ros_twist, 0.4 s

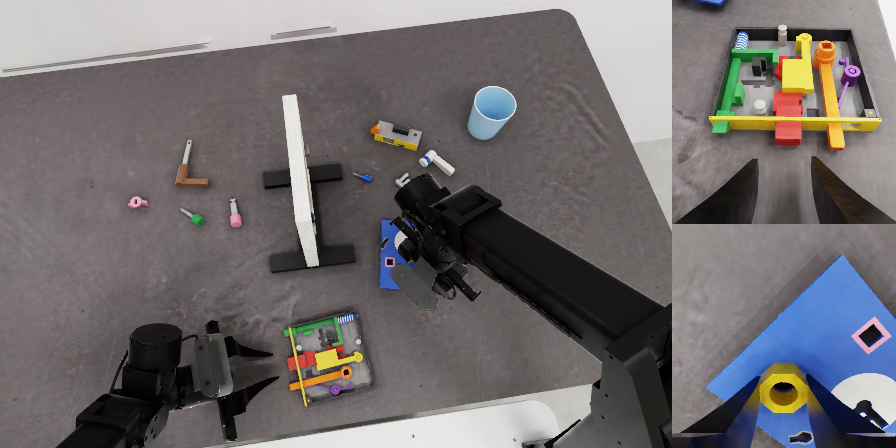R 313 -178 28, -1 0 -100, 84 55 -1, 28. L 192 106 28, 10 -81 -58, -99 -12 0, 34. Camera 149 -6 747, 35 -4 -94, -14 -99 -1

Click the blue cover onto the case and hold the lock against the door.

right_twist: {linear: {x: -0.129, y: 0.131, z: 0.076}, angular: {x: 0.03, y: 0.00, z: 0.07}}
right_gripper: {position: 0.000}
left_twist: {linear: {x: 0.000, y: -0.019, z: -0.011}, angular: {x: 0.00, y: 0.00, z: -0.01}}
left_gripper: {position: 0.034}
